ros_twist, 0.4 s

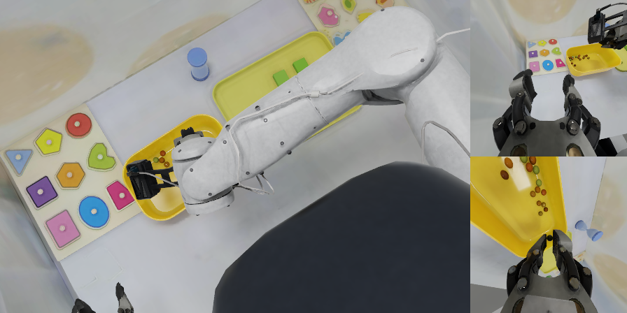R 403 -9 101, 40 -5 -91, 88 -25 40, 11. L 245 260 185, 92 -17 -34, -18 -98 0, 54. Camera 191 24 1025, 16 -10 -98, -55 -84 0

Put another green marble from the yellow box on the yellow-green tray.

right_twist: {linear: {x: 0.019, y: -0.134, z: -0.012}, angular: {x: 0.11, y: 0.14, z: 0.01}}
right_gripper: {position: 0.005}
left_twist: {linear: {x: 0.000, y: 0.000, z: 0.000}, angular: {x: 0.00, y: 0.00, z: 0.00}}
left_gripper: {position: 0.055}
